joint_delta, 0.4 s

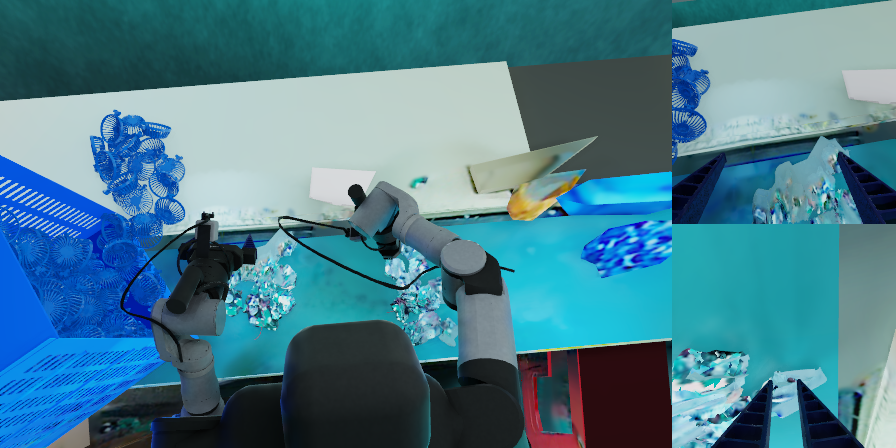R joints -75 -28 79 -51 -70 78 -124, 439 -201 25, -2 -20 -98, 98 -18 1, 24. L joints -9 10 8 -137 15 84 93, 440 225 226, 80 -12 -59, -16 -99 -2, 103. Camera 78 -14 1220, 35 -2 -94, -9 -100 -1

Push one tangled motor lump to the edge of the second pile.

R512422500416500508518499
